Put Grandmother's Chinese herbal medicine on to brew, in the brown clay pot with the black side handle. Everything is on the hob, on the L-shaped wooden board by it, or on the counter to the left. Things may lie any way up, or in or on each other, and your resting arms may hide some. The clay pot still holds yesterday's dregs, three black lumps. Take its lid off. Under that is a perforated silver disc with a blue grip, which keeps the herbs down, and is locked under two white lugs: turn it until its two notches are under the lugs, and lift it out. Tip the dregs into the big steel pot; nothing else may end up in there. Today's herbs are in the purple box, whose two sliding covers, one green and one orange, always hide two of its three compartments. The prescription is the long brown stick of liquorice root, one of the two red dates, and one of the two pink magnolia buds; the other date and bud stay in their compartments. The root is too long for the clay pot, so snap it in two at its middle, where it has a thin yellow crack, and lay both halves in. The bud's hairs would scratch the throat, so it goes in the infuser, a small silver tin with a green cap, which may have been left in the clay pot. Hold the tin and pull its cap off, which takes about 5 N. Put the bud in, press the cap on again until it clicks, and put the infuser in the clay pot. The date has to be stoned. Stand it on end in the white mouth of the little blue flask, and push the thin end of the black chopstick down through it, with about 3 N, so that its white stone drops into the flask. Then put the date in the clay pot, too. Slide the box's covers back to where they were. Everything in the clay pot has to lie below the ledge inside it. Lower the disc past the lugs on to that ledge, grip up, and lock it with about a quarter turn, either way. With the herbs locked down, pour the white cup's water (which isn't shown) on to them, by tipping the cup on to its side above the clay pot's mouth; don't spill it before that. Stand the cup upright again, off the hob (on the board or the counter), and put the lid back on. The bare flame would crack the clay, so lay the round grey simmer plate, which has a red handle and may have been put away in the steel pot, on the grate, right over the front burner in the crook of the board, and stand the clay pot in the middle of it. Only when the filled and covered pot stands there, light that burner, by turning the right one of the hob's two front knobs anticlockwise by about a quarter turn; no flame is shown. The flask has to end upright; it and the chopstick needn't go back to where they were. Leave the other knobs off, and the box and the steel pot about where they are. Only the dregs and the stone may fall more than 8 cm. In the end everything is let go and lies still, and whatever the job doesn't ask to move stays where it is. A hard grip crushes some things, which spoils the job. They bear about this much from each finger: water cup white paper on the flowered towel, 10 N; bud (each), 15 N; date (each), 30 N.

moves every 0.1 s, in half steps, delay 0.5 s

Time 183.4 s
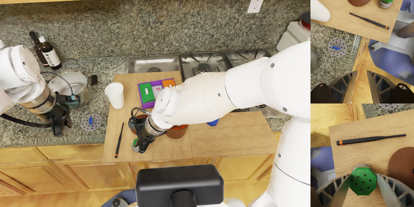C550 R475665342454588510520499598043e555544302 L423628339502598518534516407017e418542248

R494506500496500474490
R488504499494498470490
R492506502494500468490
R492510500499498482490
R492516498
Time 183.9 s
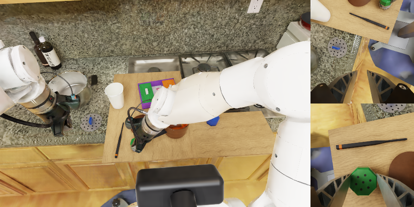C550 R473665342456589510520499598043e552545303 L423628339502598518534516407017e418542248

R500514498
R502514498
R502514498
R502514498e505510514
R502512498e505510514
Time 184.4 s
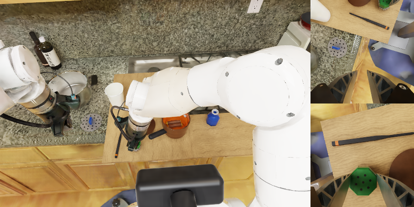C550 R472666343476597507520498598043e539546302 L423628339502598518534516407017e418542248

R500500500
hold
hold
hold
hold
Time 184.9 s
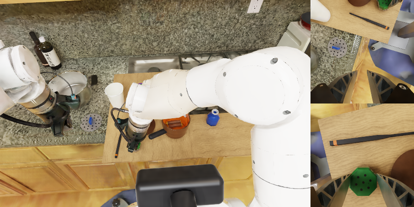C550 R472668343475597507520498598043e539547303 L423628339502598518534516407017e418542248

R502468500500498500490
R504436500500494500490
R507418512504480502490
R515420519504470500490
R519422519502466498490
R517424517504464500490
R521428517504464500490
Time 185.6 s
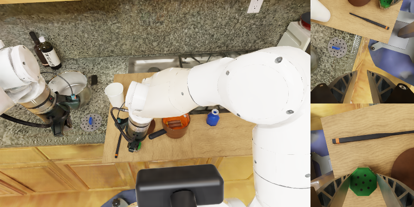C550 R473663342477597505517499599043e541546302 L423628339502598518534516407017e418542248

R525430520502464498490
R533442526504464498490
R541454526504464498490
R552472529502464498490
R556482533502464498490
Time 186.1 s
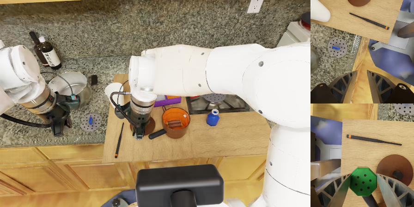C550 R477647344478598500487497599043e547542299 L423628339502598518534516407017e418542248

R562494534502464498490
R564496534502464498490
R539496520500482498490
R537496522500482498490
R552498527500468498490e529516520
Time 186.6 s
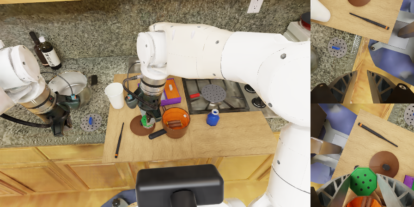C550 R488636350482598495453496588043e551541298 L423628339502598518534516407017e418542248

R539500520500480500490e523512513
R531506518500484502490
R535510518502476500490
R541512520502478498490
R519504509500490500490
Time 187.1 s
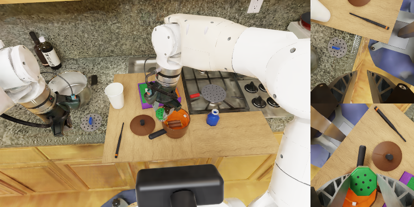C550 R501636357487599492430497571043e556544302 L423628339502598518534516407017e418542248

R515506509500492500490
R517510509500488500490
R519512509500490500490e494500502
R514508509500492500490e492498500
R508504506502492498490
